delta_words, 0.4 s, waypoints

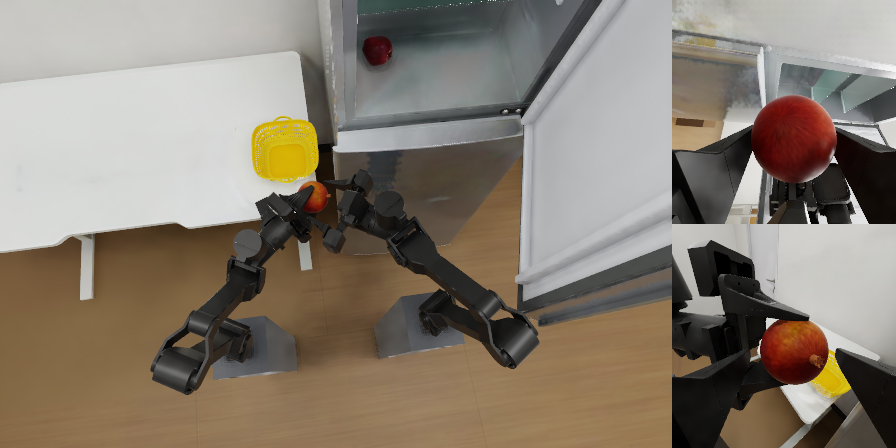R -36 892 357, -87 20 44, 44 -7 90, 86. L -51 897 367, 69 -9 71, -17 -98 4, 66. Camera 1224, 0 95 32, 100 0 0

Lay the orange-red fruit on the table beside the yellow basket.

R right 25 up 7 near 13 cw 2 L right 0 tipaway 0 close 5
